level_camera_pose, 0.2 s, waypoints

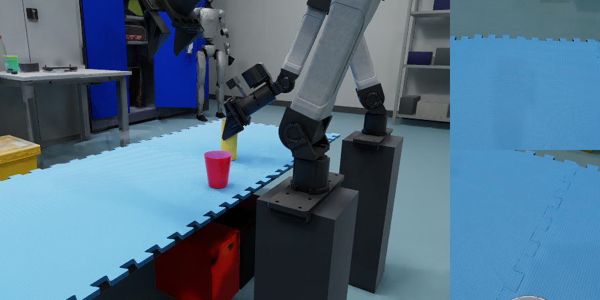R 7 275 1111, -82 55 14, 16 0 99, 50. L -127 12 792, -64 63 45, 56 -3 83, 74. Camera 357, 0 28 96, 100 0 0
R502569528418555514516500599050 L468503448436563545556497583074

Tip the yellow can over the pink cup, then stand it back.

R502570528418555514516500599074
